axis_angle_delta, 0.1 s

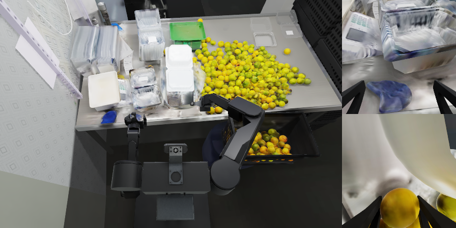R 541 -220 240, 28 1 -96, 96 0 28, 46. L 444 239 289, 94 1 -34, 0 -100 -2, 92. Camera -123 24 1403, 46 -1 -89, 0 -100 1

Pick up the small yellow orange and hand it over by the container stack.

right position: 0.0 0.0 0.0; rotation: -0.91 -0.02 -0.41 0.1; gripper: 3.8
left gripper: 8.3
